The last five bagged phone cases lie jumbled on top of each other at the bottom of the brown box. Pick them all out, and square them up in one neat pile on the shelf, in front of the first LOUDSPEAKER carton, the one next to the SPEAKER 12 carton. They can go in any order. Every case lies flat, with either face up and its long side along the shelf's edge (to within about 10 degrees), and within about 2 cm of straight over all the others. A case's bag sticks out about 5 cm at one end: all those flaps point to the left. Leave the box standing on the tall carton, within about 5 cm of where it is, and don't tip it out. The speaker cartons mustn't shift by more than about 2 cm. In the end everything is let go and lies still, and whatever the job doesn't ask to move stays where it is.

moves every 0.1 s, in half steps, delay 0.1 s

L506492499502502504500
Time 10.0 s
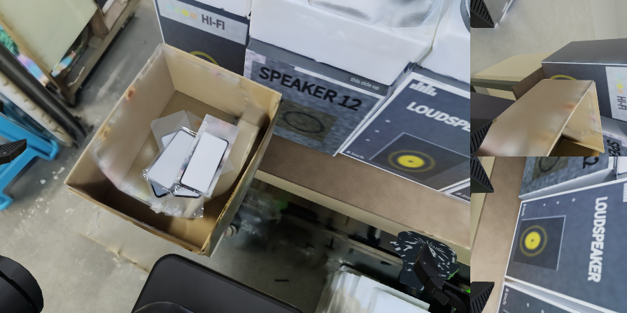C570 R598661263511559580599501486108e543646151 L383662328564556552562501422108e379638221

L513486499505506507500
L525470498511514515494
L536458498516518522495e482480484
L547446497518522527491e478474483
L550446494518524527493
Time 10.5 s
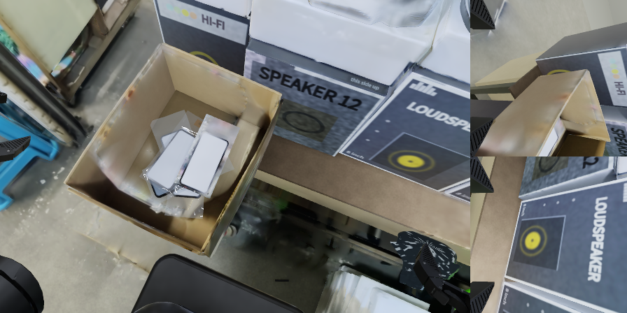C570 R598661263511559580599501486108e543646151 L390654328562560550551517416103e377636220

L553450497518524527492
L555458496516524528494
L566470496513526529500
L572484495511524530500e475472507
L550494496506516519500e481478502
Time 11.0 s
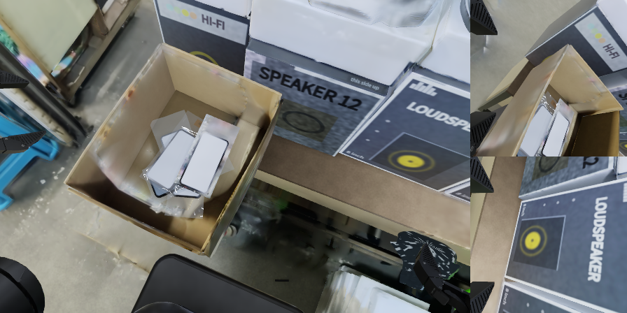C570 R598661263511559580599501486108e543646151 L405645328556568546526539412095e373632221

L549498492505518517500
L561498496506520524500
L555496496505518517500
L554496494504518515500
L561498496505522522500
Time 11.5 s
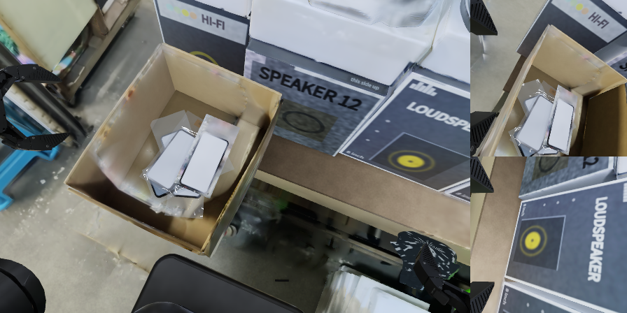C570 R598661263511559580599501486108e543646151 L417644327551575542507545411095e368626225

L554496494505520517500
L552498495503518518500
L563498495503522523500
L554494494504520515500
L552496495503520516500
